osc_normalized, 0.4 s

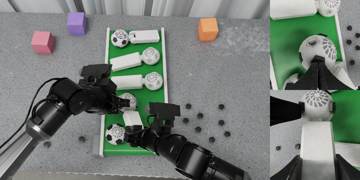R 198 6 165, 45 52 -73, 13 -84 -52, 44. L 271 61 173, 29 -45 -84, -16 -89 42, 3. Camera -1 0 850, 42 2 -91, 3 -100 -1

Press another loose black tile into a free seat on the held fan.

[0.003, 0.000, -0.005, -0.002, 0.003, -0.008, 1.00, 0.022, -0.021, -0.049, 0.018, 0.035, -0.002, 0.97]
